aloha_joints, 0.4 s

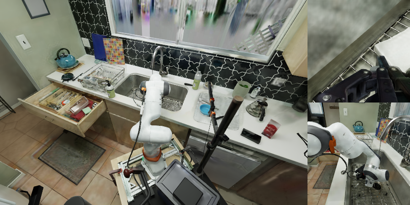R joints -31 55 0 -88 52 105 34, 590 -143 78, 11 82 -57, 99 -13 0, 0. Camera -439 200 1169, 65 -32 -69, -44 -90 1
[-0.539, 0.957, -0.006, -1.534, 0.910, 1.830, 0.589, 0.00]

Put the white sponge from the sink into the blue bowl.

[-0.544, 1.053, 0.004, -1.441, 0.917, 1.831, 0.592, 0.00]
